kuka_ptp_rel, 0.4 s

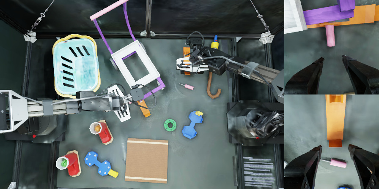R joints -43 13 26 1 49 48, 236 -199 36, 1 2 -100, -1 -100 -2, 47. L joints 11 10 31 6 36 -20, 80 99 48, 10 -21 -97, -91 -42 0, 30. Camera 3 7 866, 15 2 -99, 1 -100 -1

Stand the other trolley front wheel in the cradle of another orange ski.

R: PTP_REL {A1 0.01, A2 1.06, A3 0.34, A4 0.00, A5 -1.40, A6 -0.02}
R: GRIP(47.3)
L: GRIP(31.0)
